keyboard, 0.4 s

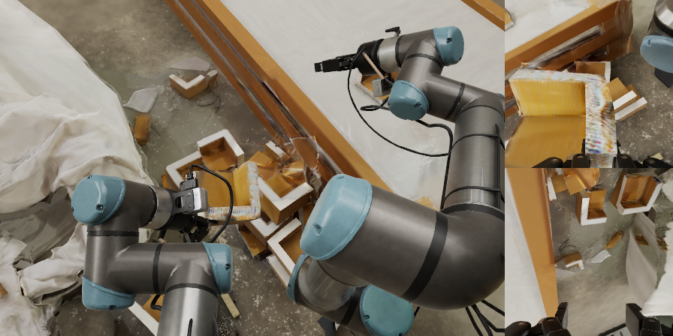R 188 698 727, -64 61 46, -75 -36 -56, 60. L -92 758 333, 45 85 28, 12 26 -96, 21. Camera 1257, 0 86 51, 100 0 0

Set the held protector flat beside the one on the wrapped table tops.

R> a63 r4 s94 k9 e2 l1 x1 L> x21
